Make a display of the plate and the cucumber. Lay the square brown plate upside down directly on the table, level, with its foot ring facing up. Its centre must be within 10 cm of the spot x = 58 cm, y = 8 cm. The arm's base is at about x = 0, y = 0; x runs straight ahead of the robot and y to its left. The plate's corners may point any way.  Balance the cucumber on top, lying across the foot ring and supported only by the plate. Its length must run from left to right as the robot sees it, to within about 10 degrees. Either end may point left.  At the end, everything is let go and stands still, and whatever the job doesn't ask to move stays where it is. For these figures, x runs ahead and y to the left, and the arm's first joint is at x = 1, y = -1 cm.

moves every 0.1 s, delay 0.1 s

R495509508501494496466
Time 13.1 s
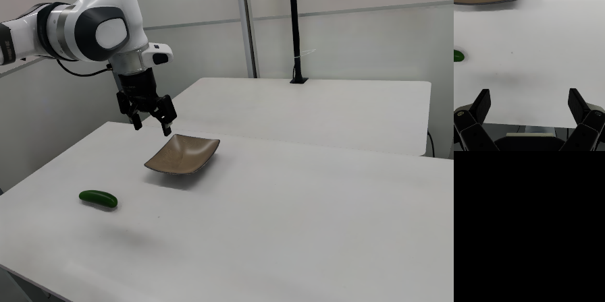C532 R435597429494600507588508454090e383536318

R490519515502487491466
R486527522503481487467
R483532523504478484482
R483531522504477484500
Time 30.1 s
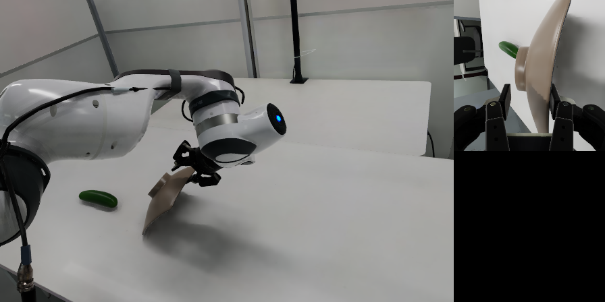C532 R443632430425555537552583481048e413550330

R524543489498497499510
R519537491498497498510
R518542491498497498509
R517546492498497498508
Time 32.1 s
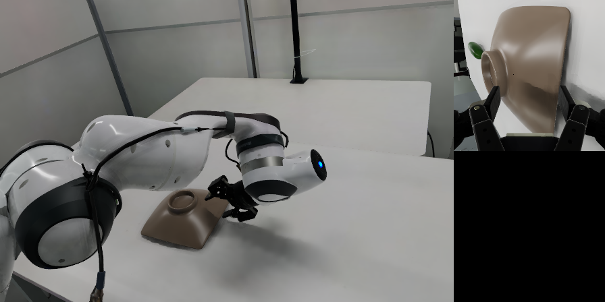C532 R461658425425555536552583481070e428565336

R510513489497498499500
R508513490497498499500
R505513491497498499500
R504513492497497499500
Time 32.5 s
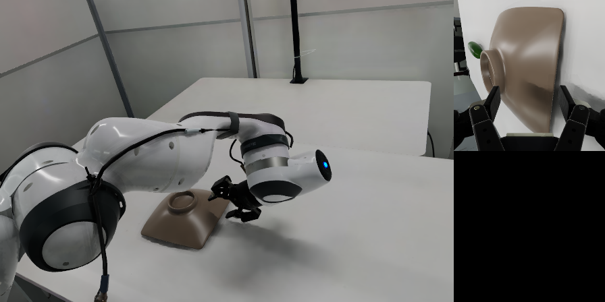C532 R463658424425555537552583481070e429566336

R503513492497497499500
R503514492497498498500
R503512494497498499500
R502508497
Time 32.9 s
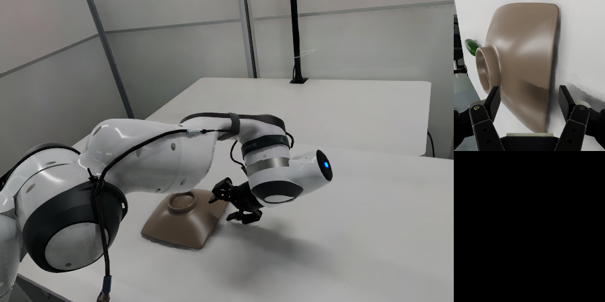C532 R463660423425556534553583481070e430567336

R502504500
hold
R500498501
R499497501
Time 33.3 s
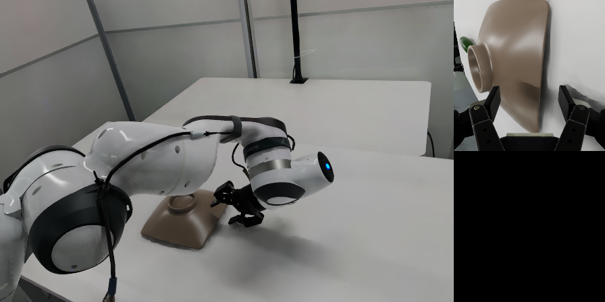C532 R464662422425557533554582481070e430568336

R499498500
R499499500
R499499499
hold
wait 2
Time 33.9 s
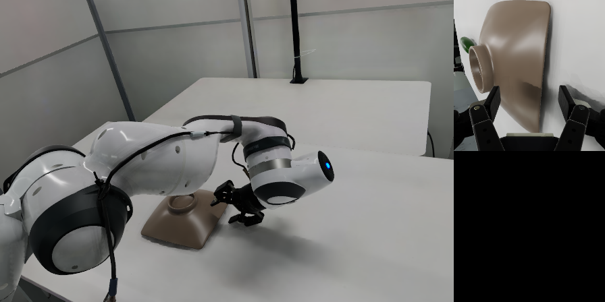C532 R464662422425557533554582481070e431568336

hold
hold
hold
R494487501501497497519
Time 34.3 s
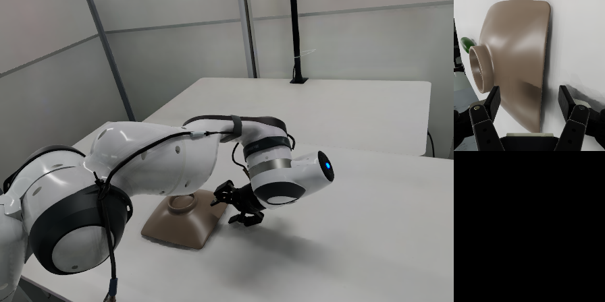C532 R464662422425557533553582480070e430568336

R490474503502493494519
R480468507504487489519
R472467509505482486507
R463473512506480484500
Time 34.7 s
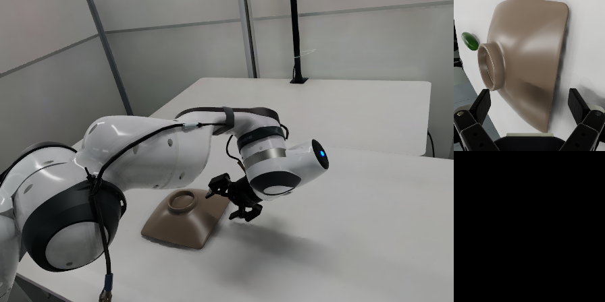C532 R462656424425560529558580485089e428566336

R456480513506479484500
R461489510505483487500
R462494510506484487500
R462496510506485487500
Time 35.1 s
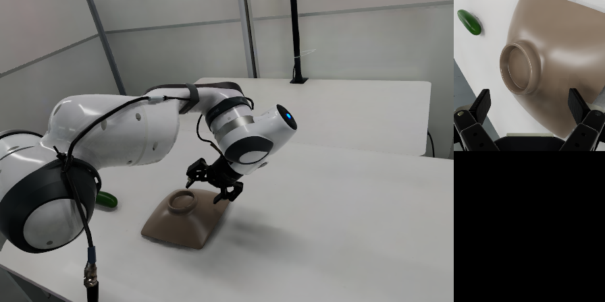C532 R450648429429568517569572499089e420559338

R461497510507485487500
R458497511506485487500
R456497512506485487500
R455497513506486487500
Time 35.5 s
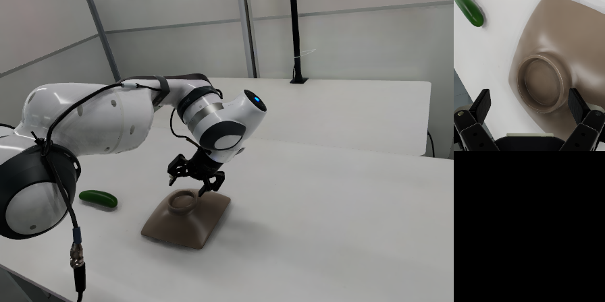C532 R438647433434574510575565512089e414555339

R467499508506489490500
R467500508506489490500
R467500508506489490500
R462501511506487489500
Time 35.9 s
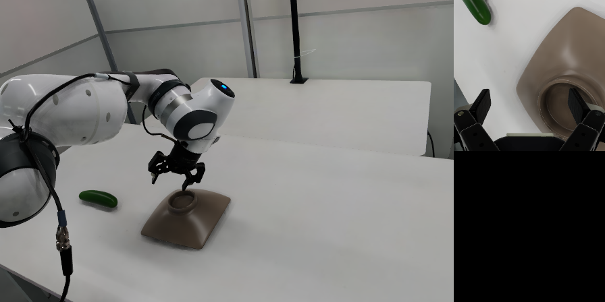C532 R427645437440580505578558522089e407551339

R469501508506490491500
R467501510506489491500
R466501510506489490500
R462501512506487489500
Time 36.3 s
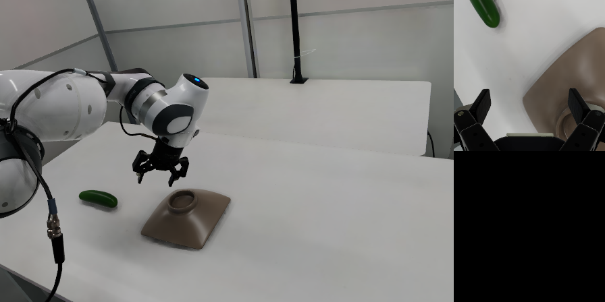C532 R416645441446584501580551532089e402549339

R469501509505489491500
R467501510505489491500
R467502511505489491500
R463503514506488490500
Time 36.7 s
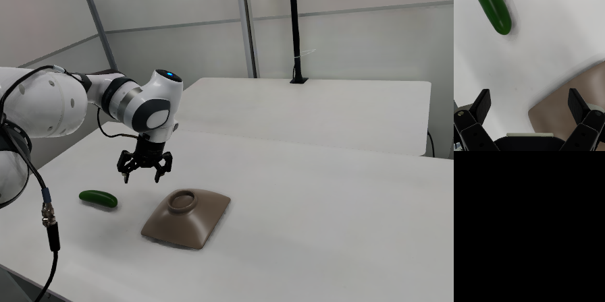C532 R405644445452588498579544542089e397547340

R470503511505491492500
R468502511505490492500
R467502512505490491500
R463503515505488489500
